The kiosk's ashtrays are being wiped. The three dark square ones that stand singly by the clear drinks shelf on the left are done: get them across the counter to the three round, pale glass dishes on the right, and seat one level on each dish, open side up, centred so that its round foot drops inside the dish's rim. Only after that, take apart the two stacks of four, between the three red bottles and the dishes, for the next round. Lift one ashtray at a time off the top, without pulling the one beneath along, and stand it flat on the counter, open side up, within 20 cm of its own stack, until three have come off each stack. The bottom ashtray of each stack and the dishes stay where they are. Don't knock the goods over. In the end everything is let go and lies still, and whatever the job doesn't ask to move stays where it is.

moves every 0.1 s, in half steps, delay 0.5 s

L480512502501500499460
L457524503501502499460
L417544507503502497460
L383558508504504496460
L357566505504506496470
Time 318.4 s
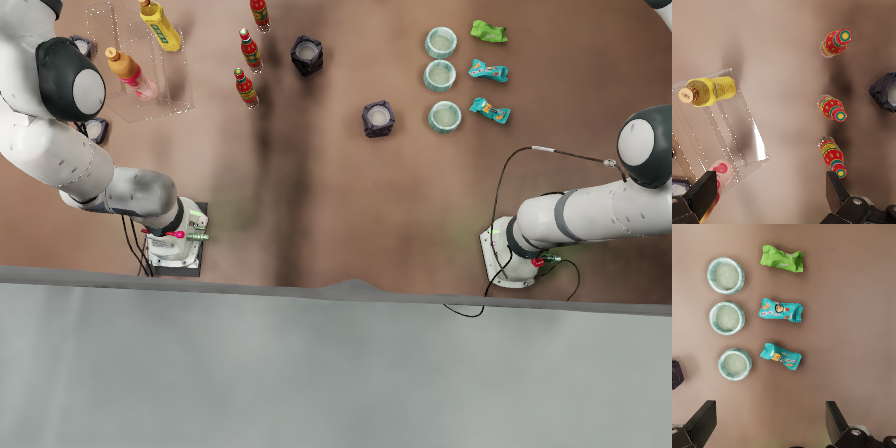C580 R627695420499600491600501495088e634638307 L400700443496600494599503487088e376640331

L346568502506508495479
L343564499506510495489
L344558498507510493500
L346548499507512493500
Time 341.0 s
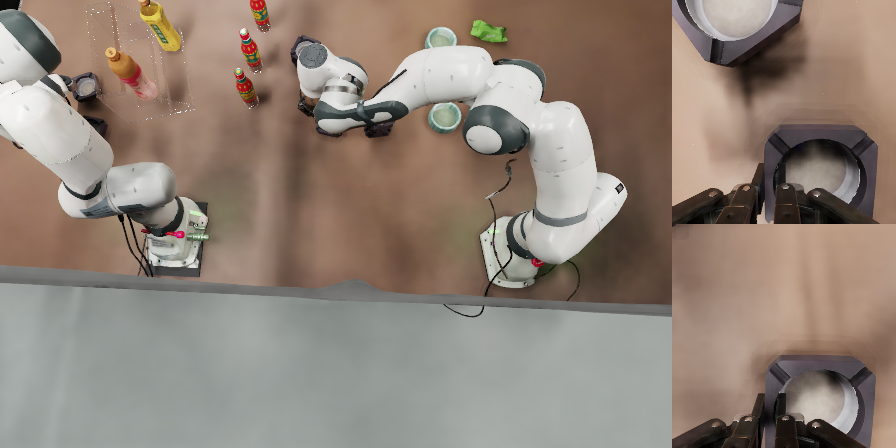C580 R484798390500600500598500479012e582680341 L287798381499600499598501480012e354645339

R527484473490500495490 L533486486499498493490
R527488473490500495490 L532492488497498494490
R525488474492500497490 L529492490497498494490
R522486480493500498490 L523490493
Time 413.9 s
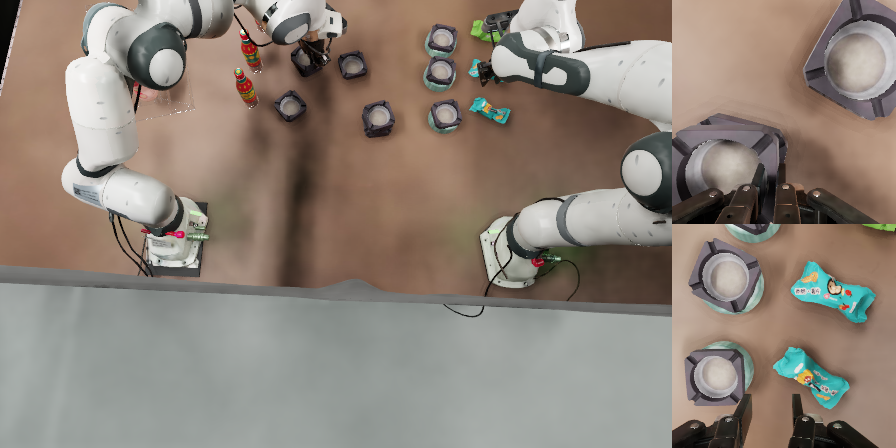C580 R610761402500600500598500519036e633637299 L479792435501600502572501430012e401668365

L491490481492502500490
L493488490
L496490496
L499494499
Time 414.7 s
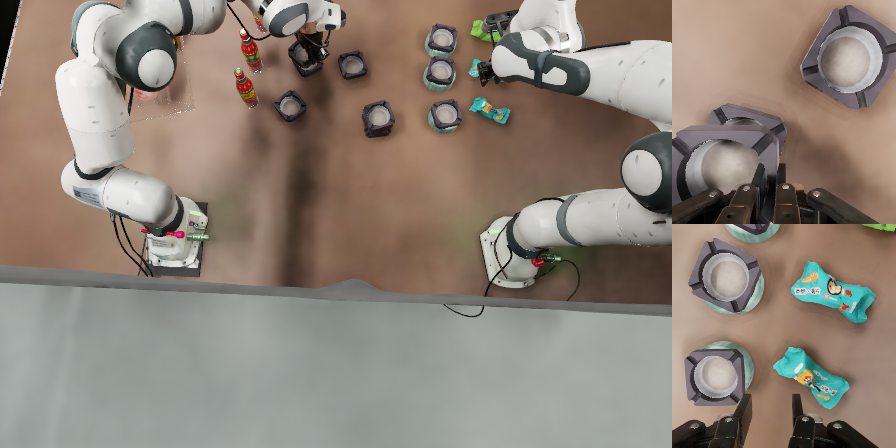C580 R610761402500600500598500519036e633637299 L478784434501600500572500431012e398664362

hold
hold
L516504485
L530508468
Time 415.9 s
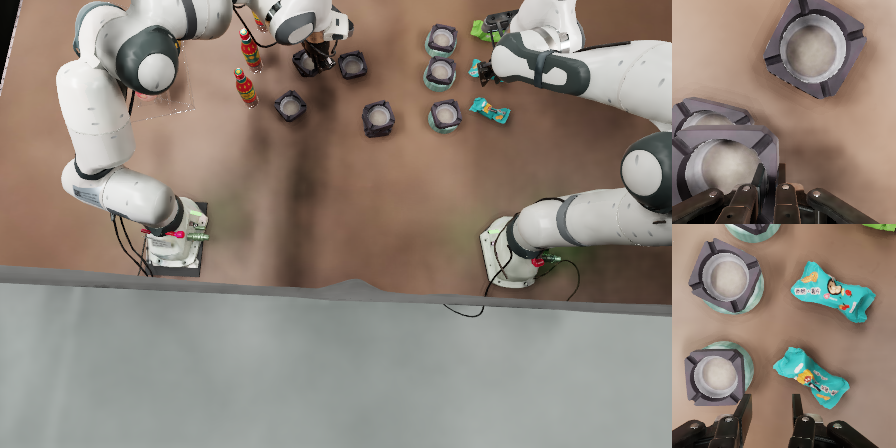C580 R610761402500600500598500519036e633637299 L485784424500600498570498429012e401663360

L518560508507494496490
L515556516507496496490
L513546518507496496490
L513538518507496499490
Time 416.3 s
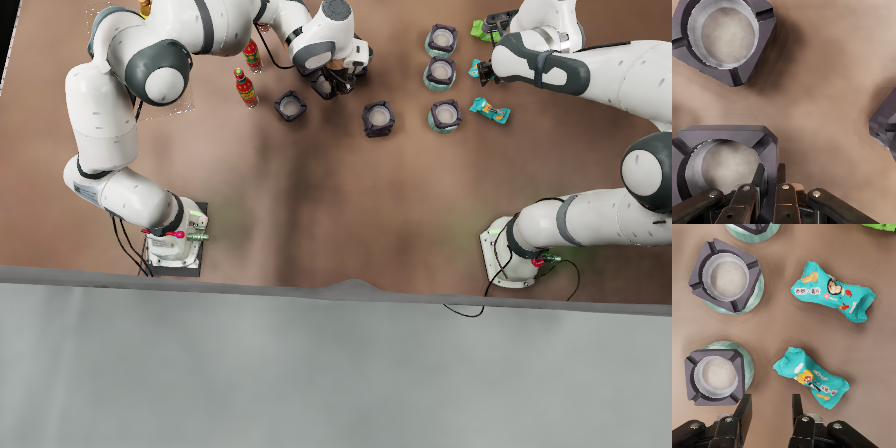C580 R610761402500600500598500519036e633637299 L497788407499600497570498429012e407663357

L513528515507498499490
L516520515509498498490
L518514516509498498490
L518512516509496498490
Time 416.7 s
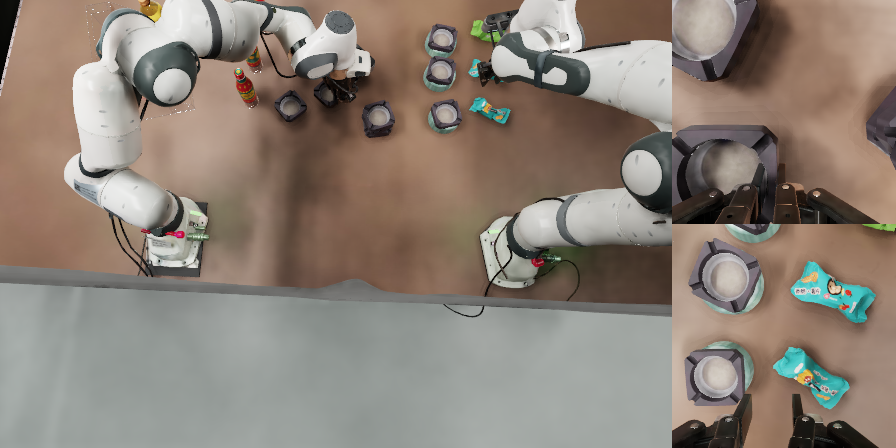C580 R610761402500600500598500519036e633637299 L498794405500600497571498430012e409666358

L515512516509496498490
L515512516509496498490
L514512512506498497524
L511510509504498499524
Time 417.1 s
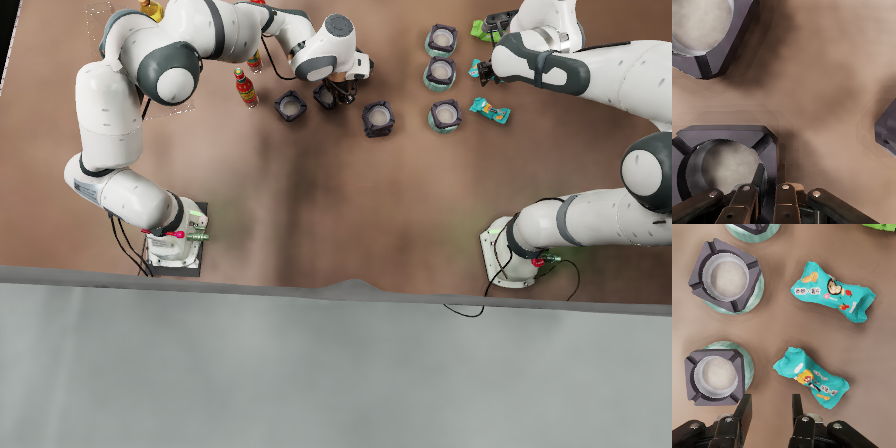C580 R610761402500600500598500519036e633637299 L498797404499600497571498429012e410667359

L501492501501500499523
L493476495500500500514
L498442489500502500505
L505412482
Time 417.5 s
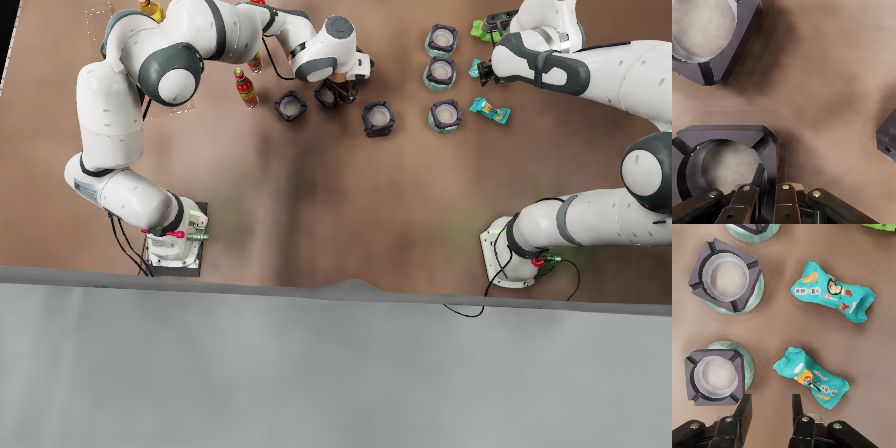C580 R610761402500600500598500519036e633637299 L499798406500600499572499430012e410667358

L538384455499516501500
L565368428497526503500
L592374401496544504500
L608388387494556505500
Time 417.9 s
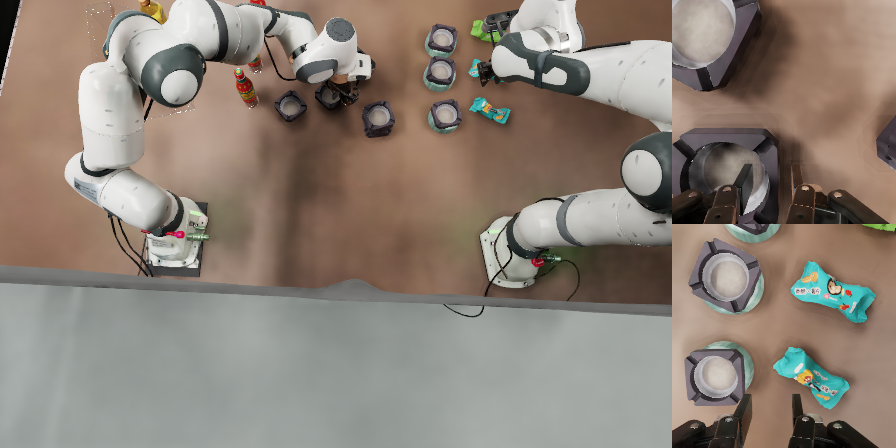C580 R610761402500600500598500519036e633637299 L500798406501600501572500430035e411667358

L610412383493560507500
L607430385493560507500
L591450407491548505500
L579466423493540504500
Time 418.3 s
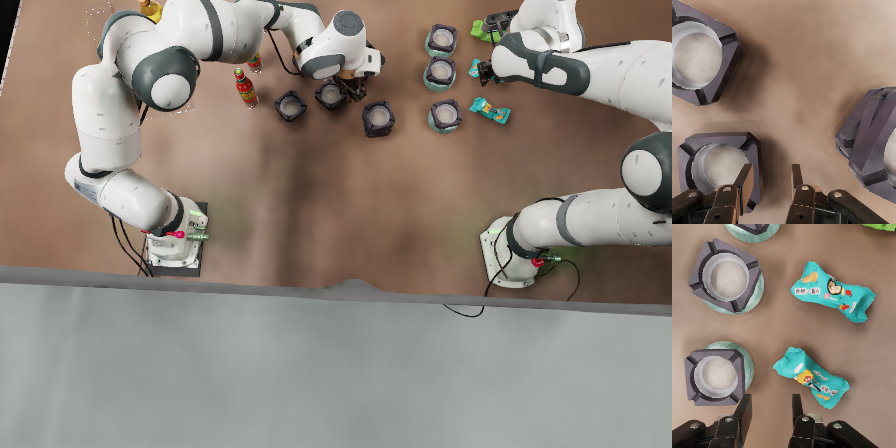C580 R610761402500600500598500519036e633637299 L508784402503600503567501426035e411664354

L546484459493526504500
L522494483493516504500
L501498499494510505500
L496498504494508505500
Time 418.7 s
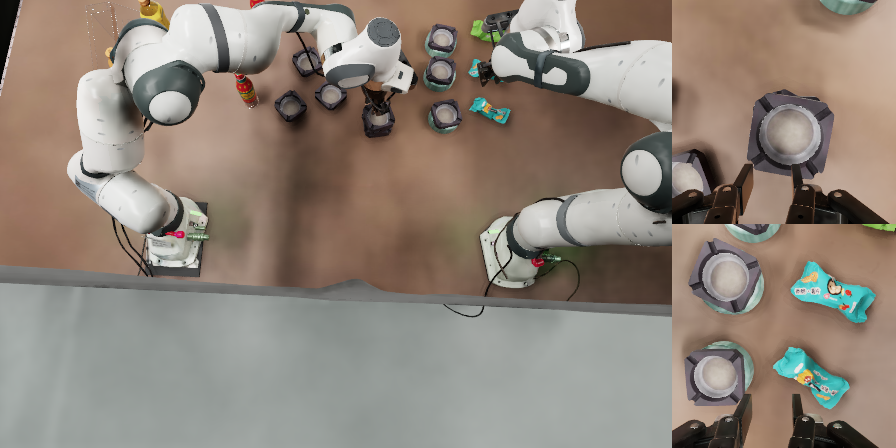C580 R610761402500600500598500519036e633637299 L526770385502600503544502410035e416663348

L493494501494506505500
L492494500494506505500
L493494495494504503500
L496496496
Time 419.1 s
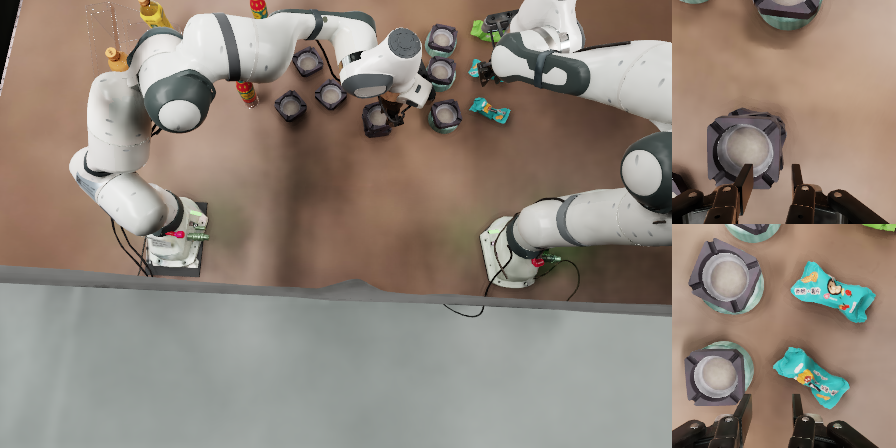C580 R610761402500600500598500519036e633637299 L534767377503600503534501406035e421666346

L496498496
L497500497
L499500496
L499500496
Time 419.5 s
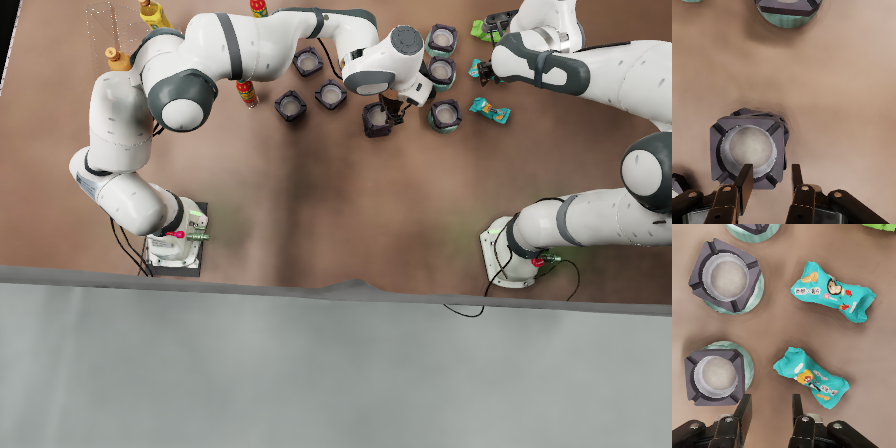C580 R610761402500600500598500519036e633637299 L534767378501600502532501405035e421667347

L500500494
hold
hold
hold
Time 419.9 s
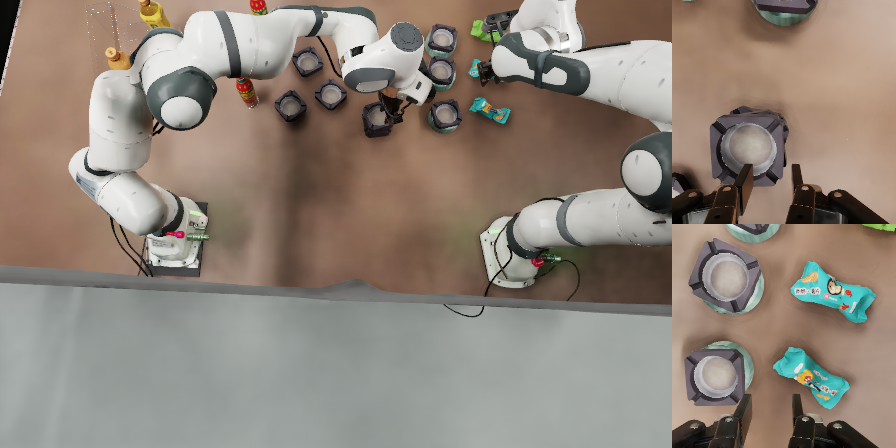C580 R610761402500600500598500519036e633637299 L534767378501600500531500405035e421667348

hold
hold
L499524501
L497550500
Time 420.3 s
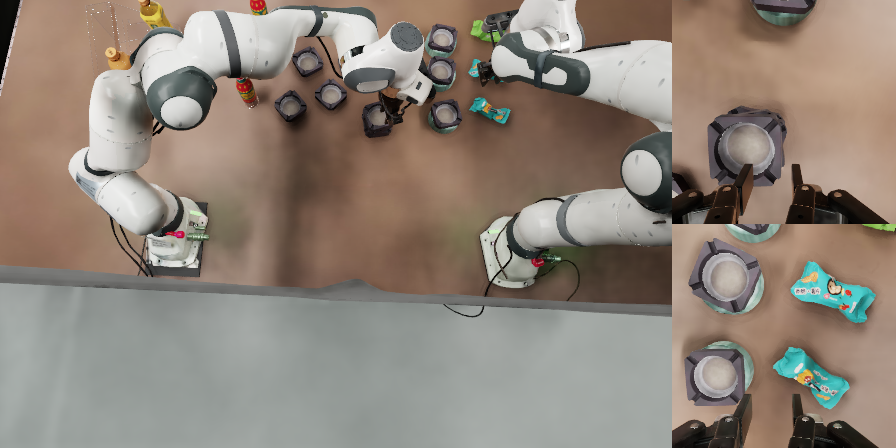C580 R610761402500600500598500519036e633637299 L534767378501600499532499405035e421667348

L497574500
L500592503
L501586507
L504574510507500496500
L505554512509500498500
L505538512509500498500
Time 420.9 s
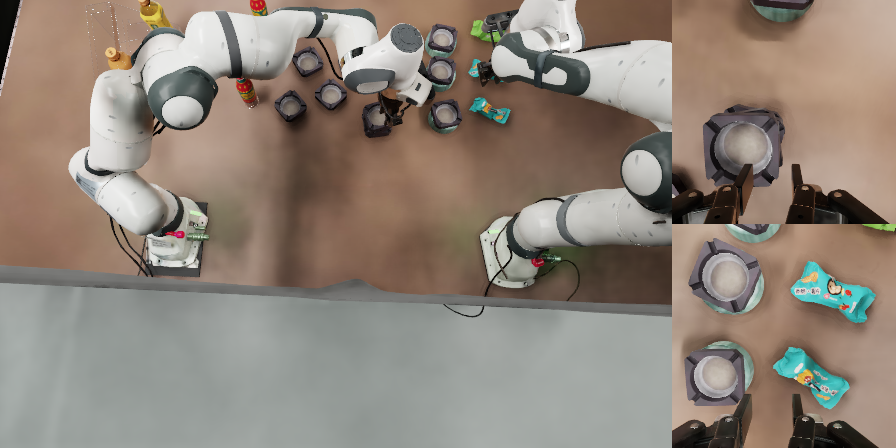C580 R610761402500600500598500519036e633637299 L533769377500600498532498405035e421668349

L507522510510500496500
L508512512510500496500
L507506510510500496500
L505506512510498499500
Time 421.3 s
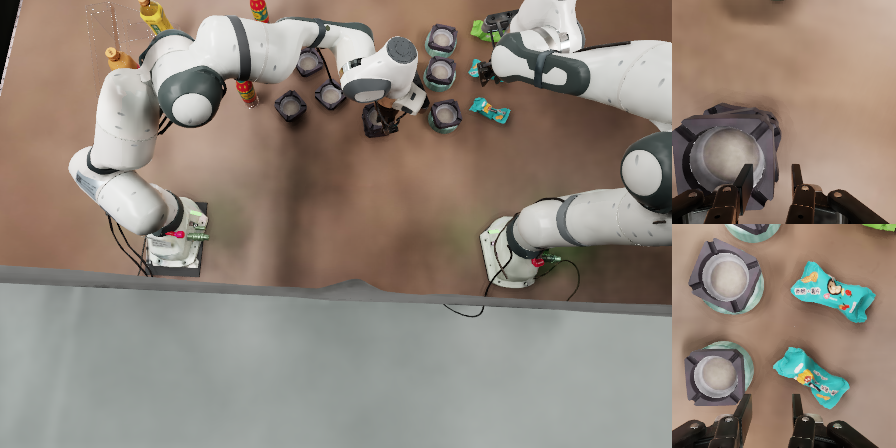C580 R610761402500600500598500519036e633637299 L532781376500600496531496405035e423672351

L505506512510498499500
L505506512510498499500
L505504509509498498465
L503502506506498497465
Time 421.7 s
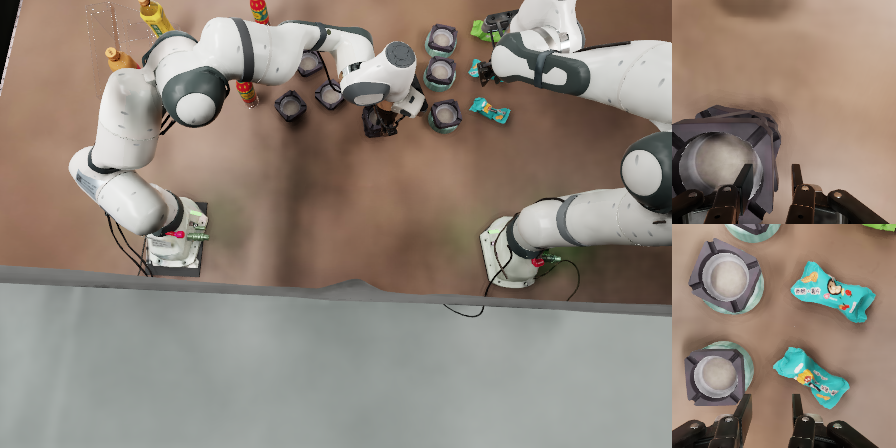C580 R610761402500600500598500519036e633637299 L532785376500600495531496405035e424674352

L500500503503500500469
L494498503500500500478
L492498500500500500488
L490498498500500500489
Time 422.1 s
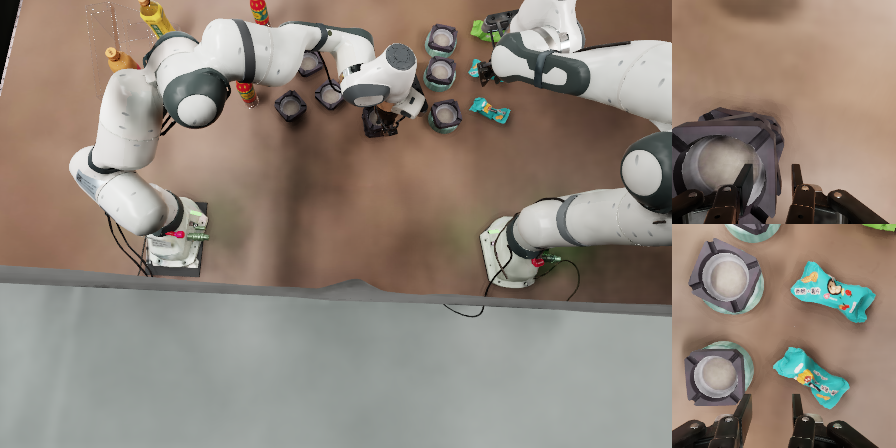C580 R610761402500600500598500519036e633637299 L533785377500600498531498405034e424674351

L483492493500500500489
L476486492
L476474492
L478462493
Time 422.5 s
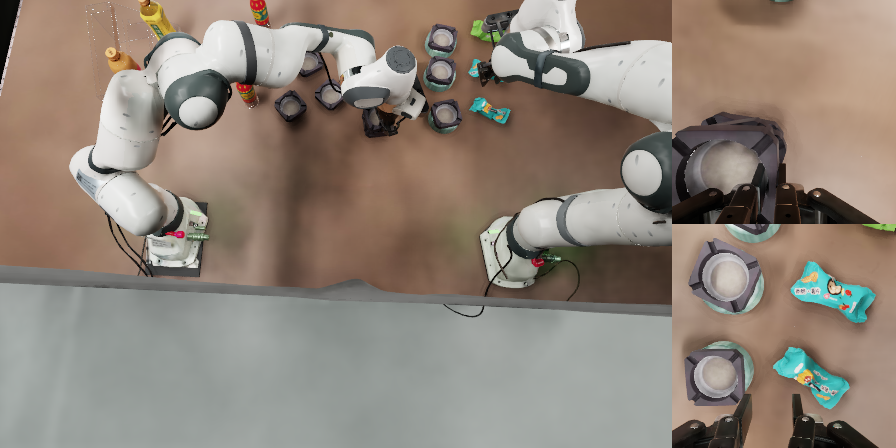C580 R610761402500600500598500519036e633637299 L534786377501600500531500405012e425674351

L486438496
L492418497
L490430492
L486450488494500503490
L485472486493500504490
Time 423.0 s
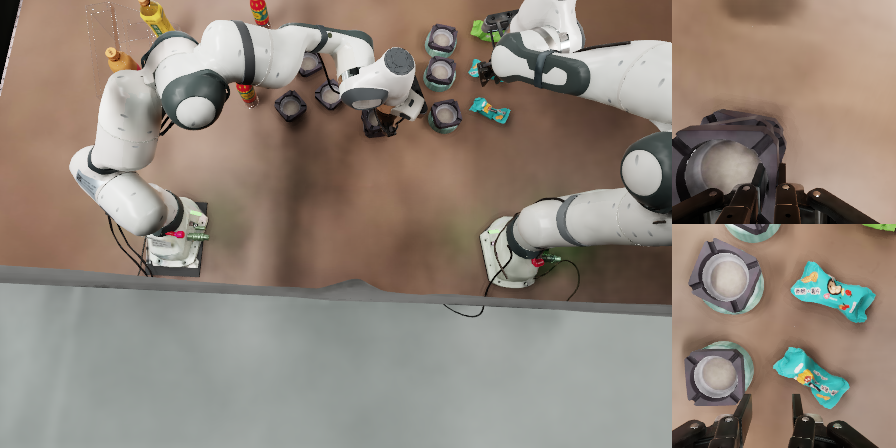C580 R610761402500600500598500519036e633637299 L533785377501600501531500405012e424672350

L484488485491500505490
L485494484491500505490
L487492485490500504490
L491492490491502502490
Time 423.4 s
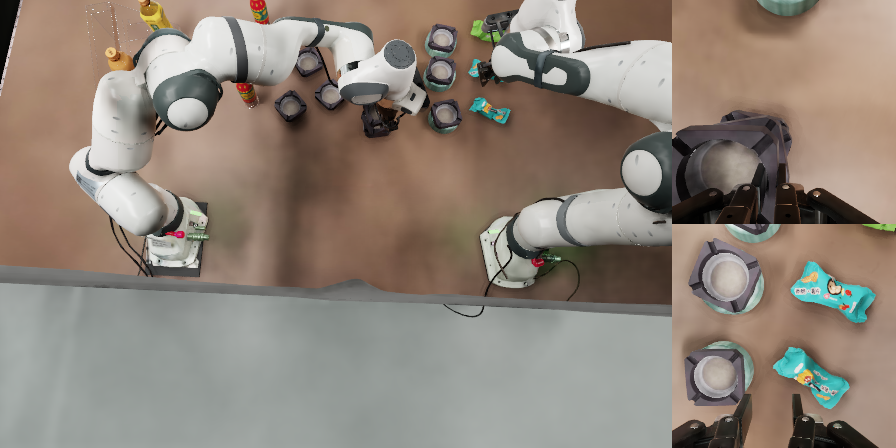C580 R610761402500600500598500519036e633637299 L533777378502600503532502405012e422669348

L495492494
L496496498
L500498500
hold
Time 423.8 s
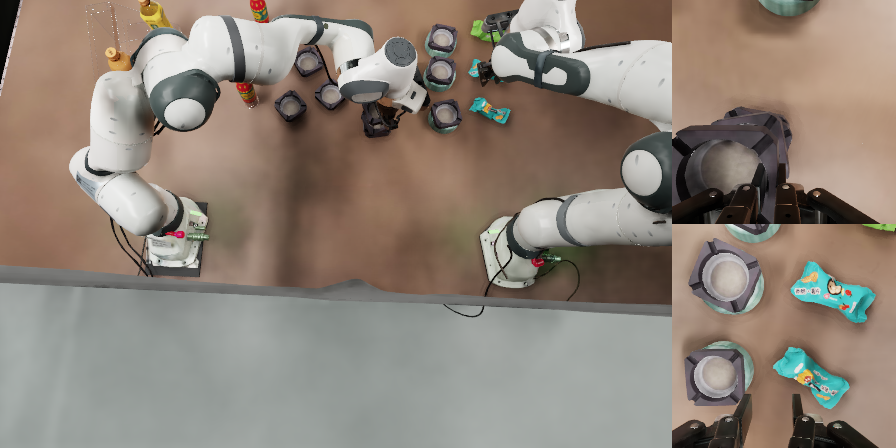C580 R610761402500600500598500519036e633637299 L532775378501600503532502405012e421668348

hold
hold
hold
hold
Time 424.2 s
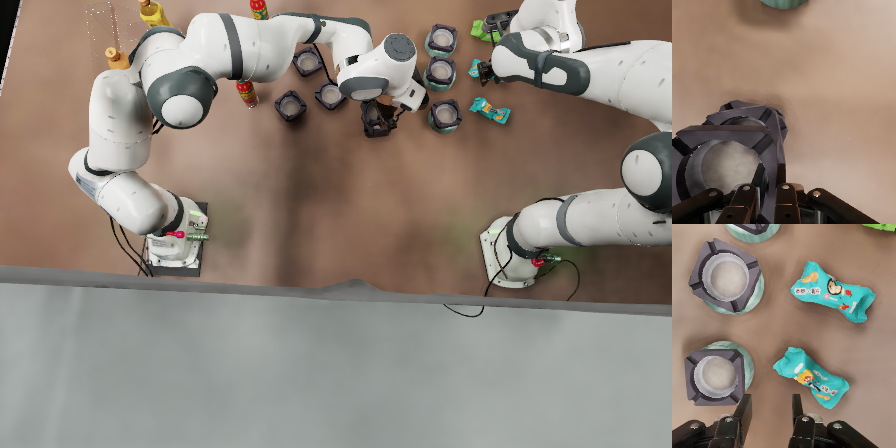C580 R610761402500600500598500519036e633637299 L531774377501600499532499405012e421667349

L515504478
L528508456
L554512414501504499490
L574516379503504500490
L589540360503506500490
L597566359503504500490
L585592391
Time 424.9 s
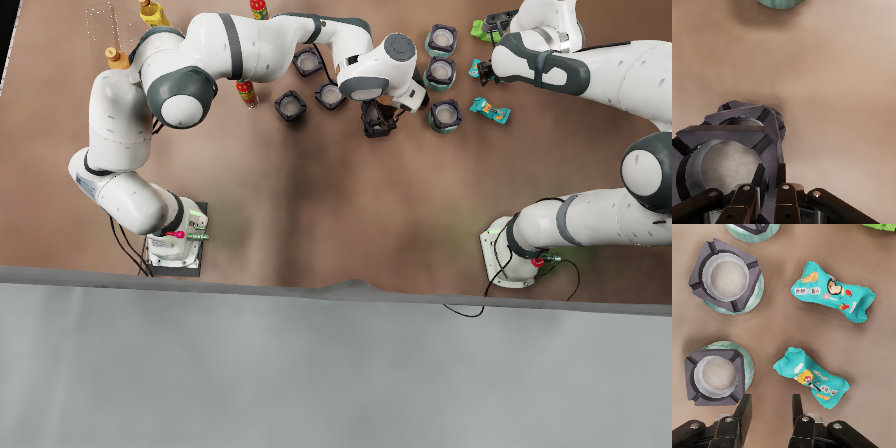C580 R610761402500600500598500519036e633637299 L531774376501600499531499405012e421667348

L572610427503500500490
L554610467
L546600494503496497490
L539582511504494496490
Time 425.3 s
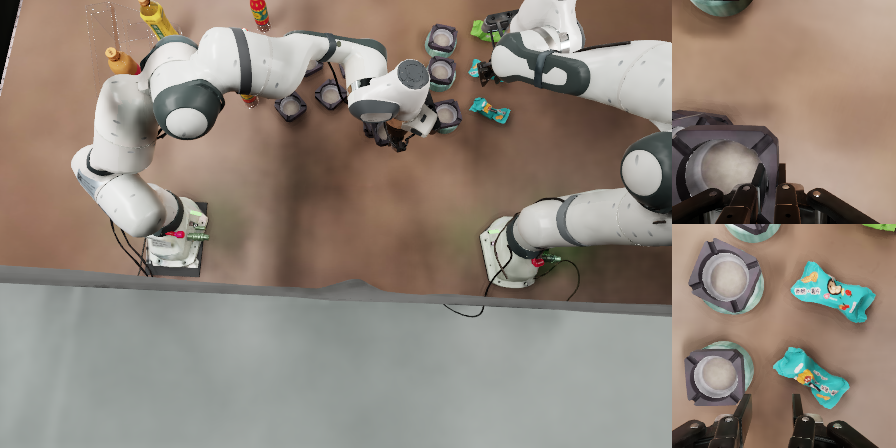C580 R610761402500600500598500519036e633637299 L539775357501600499526498403012e426669344

L535564515506494495490
L532548514507496493490
L531540510507496493490
L528530510507496493490
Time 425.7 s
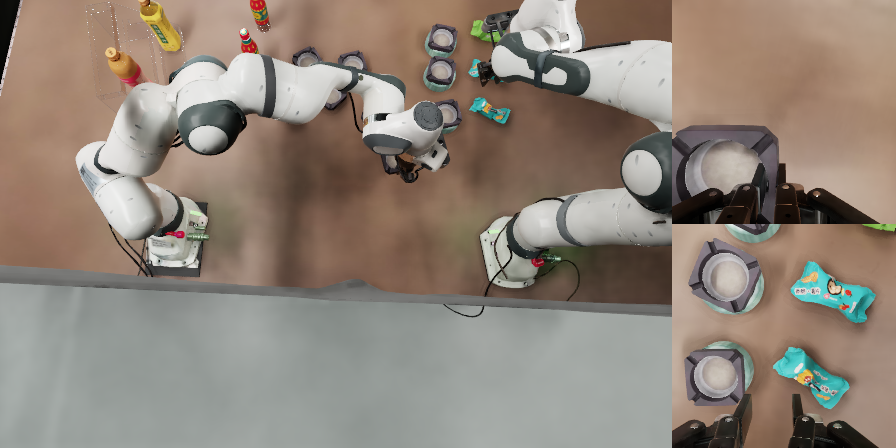C580 R610761402500600500598500519036e633637299 L546788342498600498523498403012e435677340

L528522510507496493490
L525518510507496493490
L525516510507496493490
L525518510507496493490
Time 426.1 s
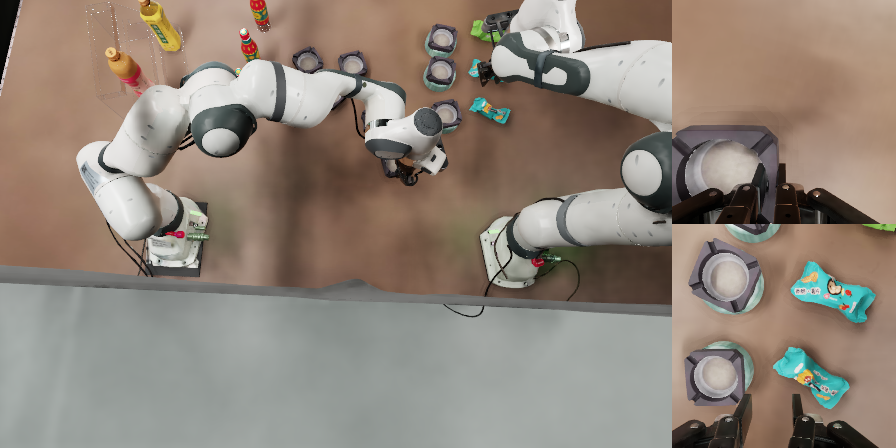C580 R610761402500600500598500519036e633637299 L547796342497600497523497403012e438683341

L524518508507496493490
L519516507506496495524
L514512504503498497524
L500494500501498499523
L489478499500500500514
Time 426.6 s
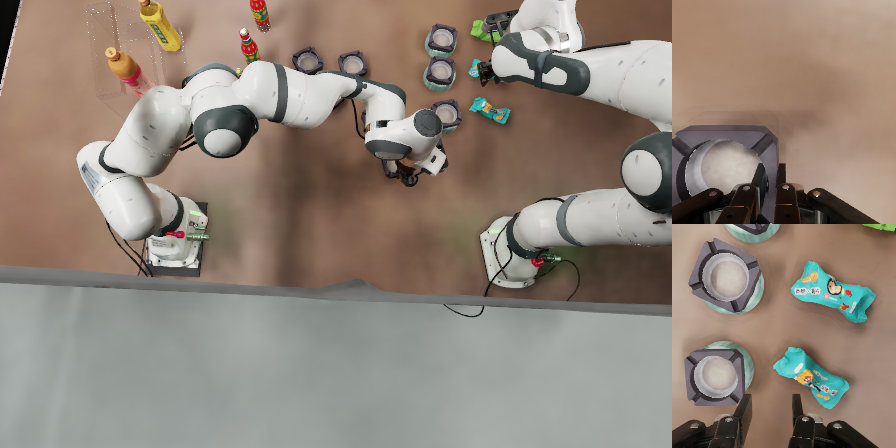C580 R610761402500600500598500519036e633637299 L548797343498600497524498403012e438684341

L483450505500500500505
L481424509
L470396538499494501500
L454380563498490504500
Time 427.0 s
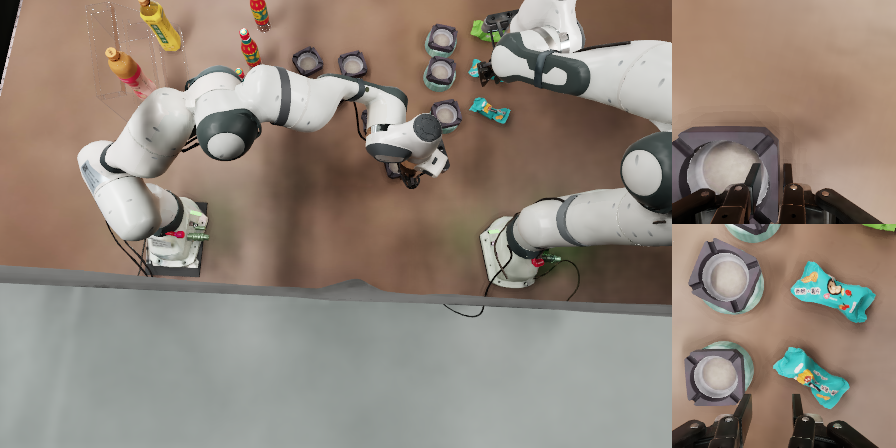C580 R610761402500600500598500519036e633637299 L550799343500600500525500403026e439685340

L431384594495482507500
L416396613494478505500
L406418617493476507500
L398438614493476507500
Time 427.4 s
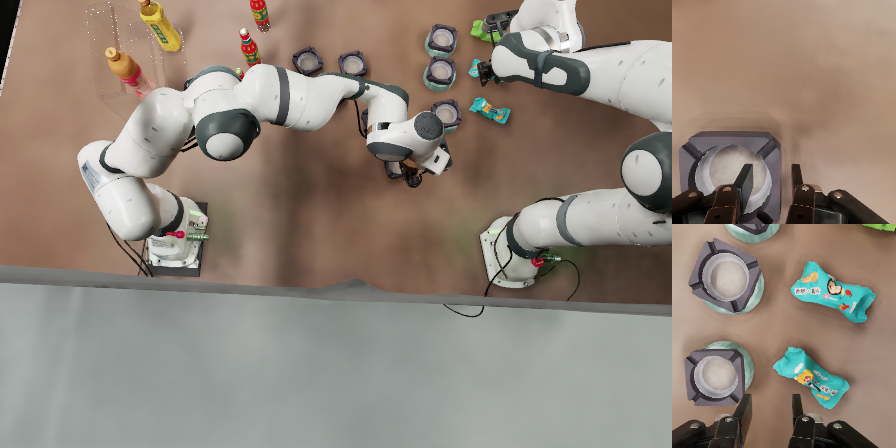C580 R610761402500600500598500519036e633637299 L552795345503600501526501403035e438684340

L403456590491482508500
L411466569493488507500
L430476530493496507500
L445484501494502508500
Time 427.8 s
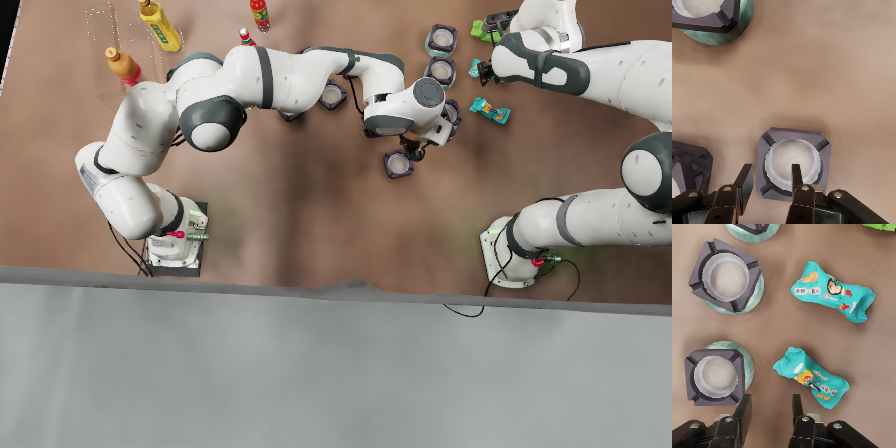C580 R610761402500600500598500519036e633637299 L549779361504600503536502407035e433677342

L457488482494504508500
L462492475494504508500
L463490477494504508500
L464490478494504508500
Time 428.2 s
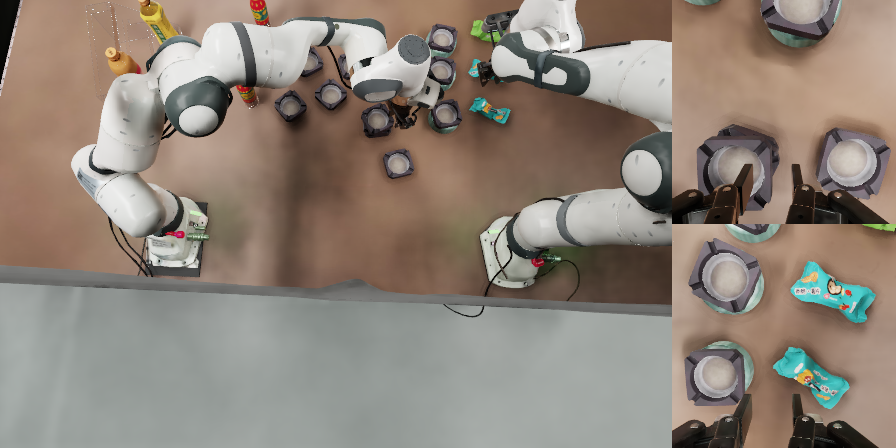C580 R610761402500600500598500519036e633637299 L541773379504600503547501412035e426672347

L468490483495504507500
L475492490
L483496496
L490500501
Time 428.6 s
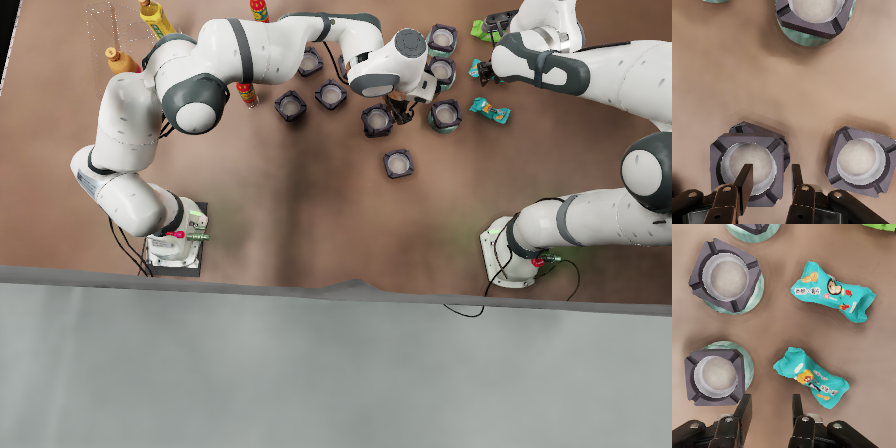C580 R610761402500600500598500519036e633637299 L539772380503600502548501412035e425671348

L497504503
L504504502
L507504499
L509502498
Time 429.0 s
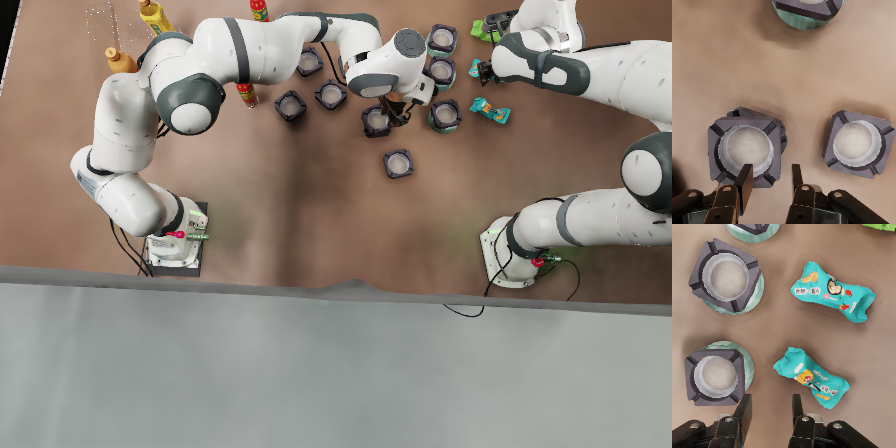C580 R610761402500600500598500519036e633637299 L535771378500600501546500411035e424669347

L509502498
L508502500
L508502500
L507502502
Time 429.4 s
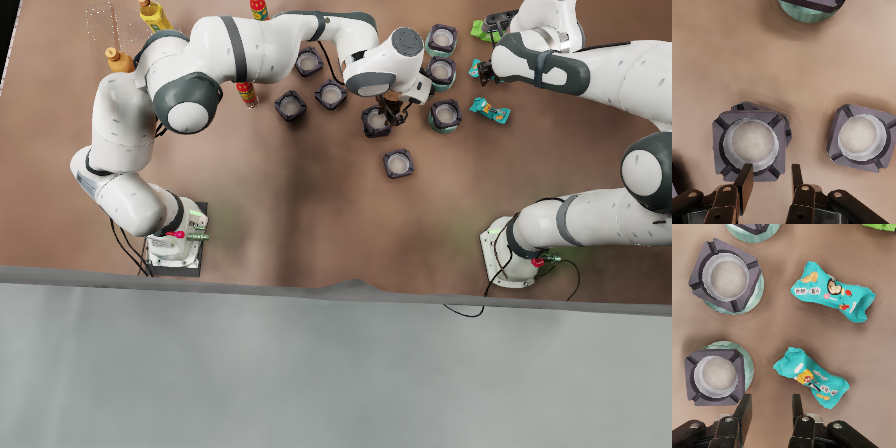C580 R610761402500600500598500519036e633637299 L533771378499600500546501411035e423668347

L507502502
L507528502
L507554502
L507578502
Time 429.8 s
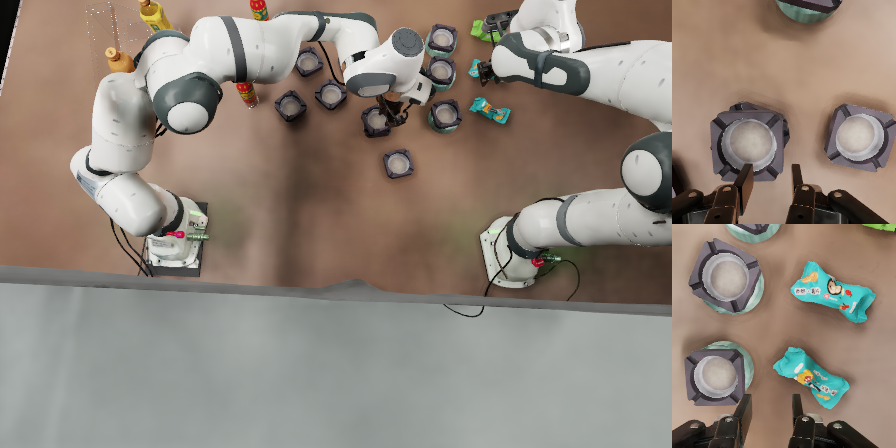C580 R610761402500600500598500519036e633637299 L534771378499600500546500411035e423668347

L508596503
L504590507
L504576510506498497500
L504556510507498499500
L504538510509496498500
L502522511509496498500
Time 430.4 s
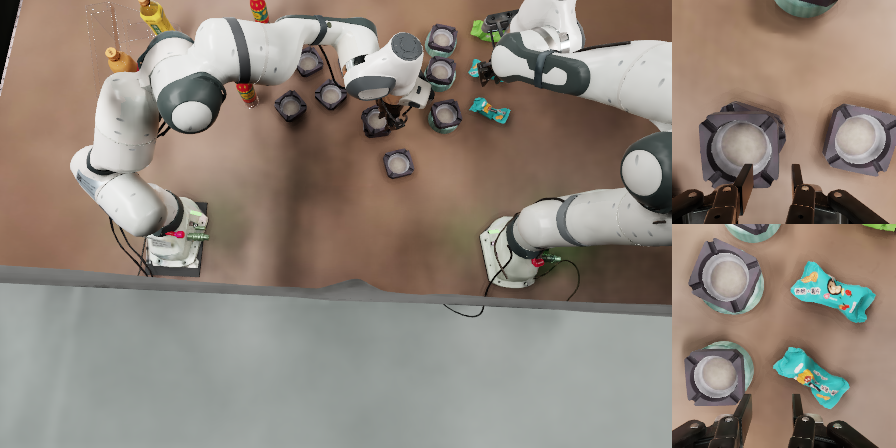C580 R610761402500600500598500519036e633637299 L534776377500600498546498411035e424671348

L502512511510498499500
L501506510508498500500
L501506510508498500500
L501506510508498500500
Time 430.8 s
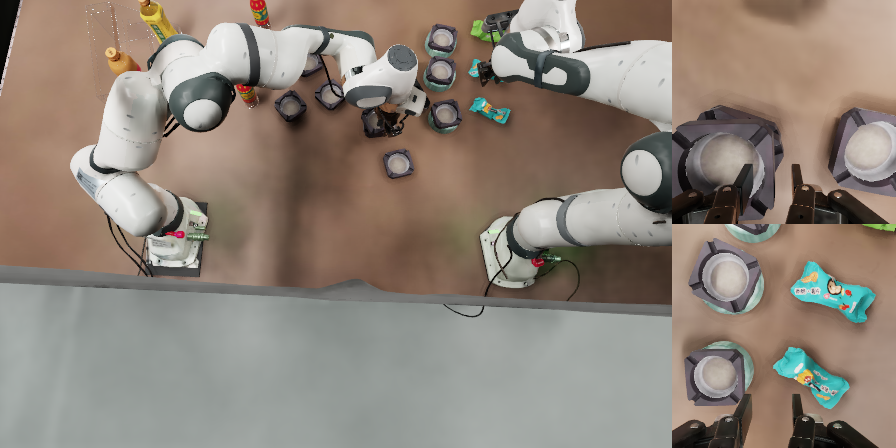C580 R610761402500600500598500519036e633637299 L534788376500600496546496411035e426675351

L501506510508498500500
L501504507508498500465
L500504503506498500465
L500502500503500500469
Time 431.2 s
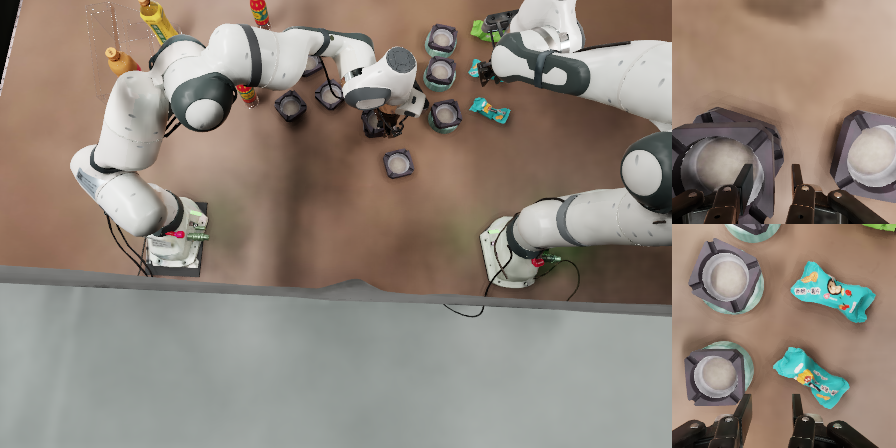C580 R610761402500600500598500519036e633637299 L534789376501600496546496411035e427676351

L497500500500500500478
L494498500500500500488
L492498500500500500489
L486492496500500500489
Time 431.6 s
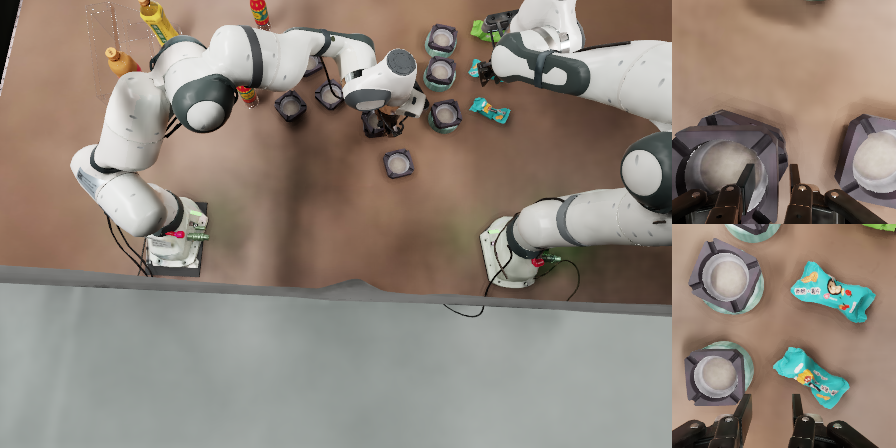C580 R610761402500600500598500519036e633637299 L535790378501600499546498411032e427676351

L482484495
L481472493
L482462495
L485436498
L489416499
